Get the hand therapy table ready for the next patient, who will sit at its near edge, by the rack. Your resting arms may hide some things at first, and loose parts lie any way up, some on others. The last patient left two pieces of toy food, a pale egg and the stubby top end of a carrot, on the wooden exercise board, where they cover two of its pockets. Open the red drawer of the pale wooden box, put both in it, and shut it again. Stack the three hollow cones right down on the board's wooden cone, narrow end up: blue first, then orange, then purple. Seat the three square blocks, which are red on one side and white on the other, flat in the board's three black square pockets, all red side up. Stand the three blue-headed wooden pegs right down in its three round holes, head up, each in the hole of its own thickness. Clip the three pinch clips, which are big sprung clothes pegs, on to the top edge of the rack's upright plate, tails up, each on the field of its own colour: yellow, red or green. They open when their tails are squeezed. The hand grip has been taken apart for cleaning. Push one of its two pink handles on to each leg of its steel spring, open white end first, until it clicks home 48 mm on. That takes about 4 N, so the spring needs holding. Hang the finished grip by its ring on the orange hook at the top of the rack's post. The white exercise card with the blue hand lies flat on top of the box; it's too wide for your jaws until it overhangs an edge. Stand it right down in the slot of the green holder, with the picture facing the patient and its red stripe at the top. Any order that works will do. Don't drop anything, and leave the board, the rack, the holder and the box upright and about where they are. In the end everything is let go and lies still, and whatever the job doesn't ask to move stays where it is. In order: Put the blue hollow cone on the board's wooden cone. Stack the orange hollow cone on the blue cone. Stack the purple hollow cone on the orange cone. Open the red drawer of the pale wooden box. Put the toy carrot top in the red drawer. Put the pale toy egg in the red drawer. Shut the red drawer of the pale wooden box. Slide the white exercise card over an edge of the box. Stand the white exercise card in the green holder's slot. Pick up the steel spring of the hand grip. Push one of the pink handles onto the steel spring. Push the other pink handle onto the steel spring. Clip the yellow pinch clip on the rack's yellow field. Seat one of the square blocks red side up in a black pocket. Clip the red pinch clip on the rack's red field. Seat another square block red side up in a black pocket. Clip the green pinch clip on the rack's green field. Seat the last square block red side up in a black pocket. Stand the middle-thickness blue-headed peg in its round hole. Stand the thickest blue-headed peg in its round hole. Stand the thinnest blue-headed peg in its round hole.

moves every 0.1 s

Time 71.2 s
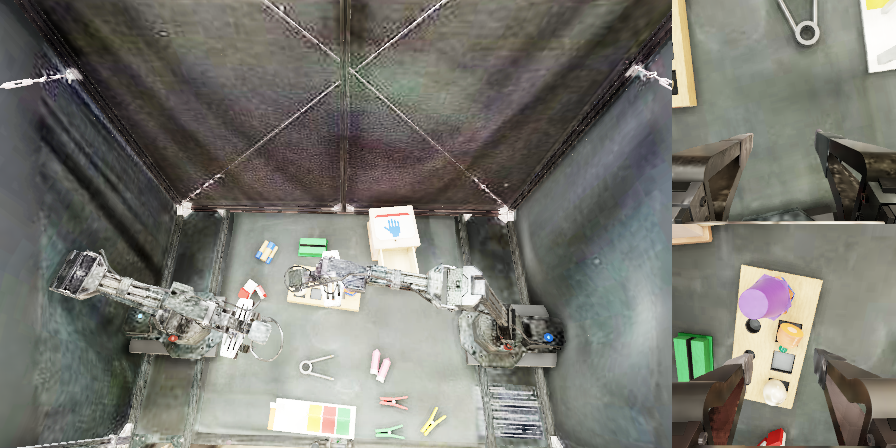C563 R494771335510599509500509400051 L438774299533594492525500597053

R485517504492520497500
R487519503492520496500
R493523503494513495500
R497524504497506495500
R499520503498503496500
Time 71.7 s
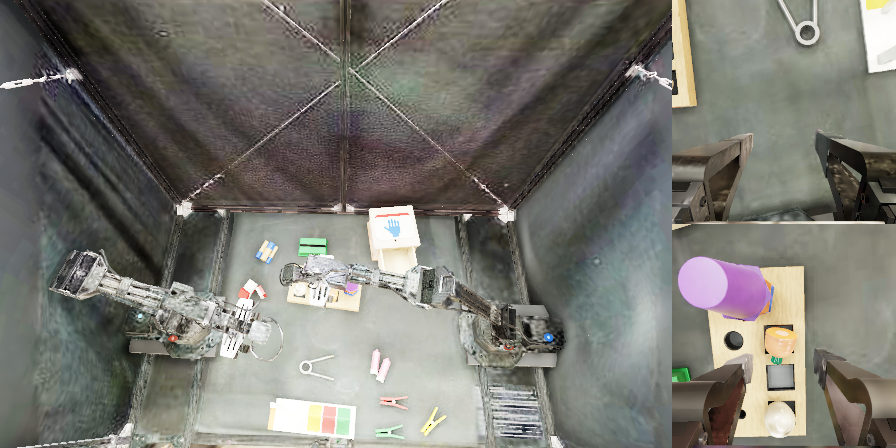C563 R491784334521598497481501402051 L438774299533594492525500597053

R499515504499502498500
R499511504499502499500
R498502505
R499500504
R500499505
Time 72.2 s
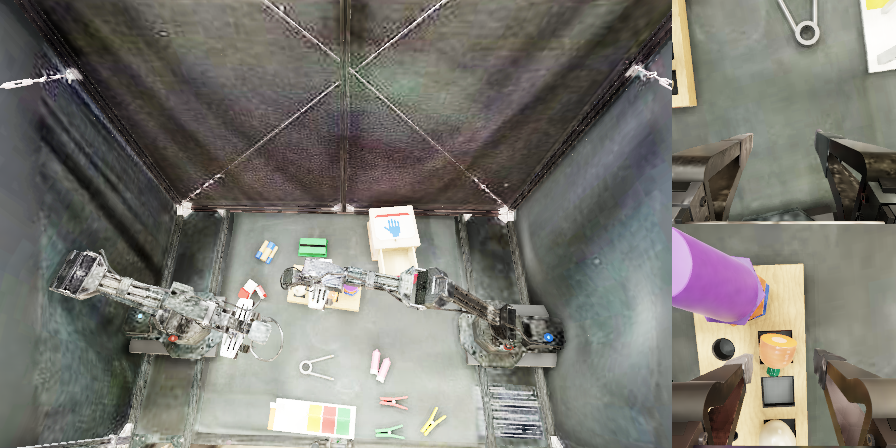C563 R491791334525597495481500402051 L438774299533594492525500597053

R501501504
R502500504
R502498504
R501496505
R501495505501502503500
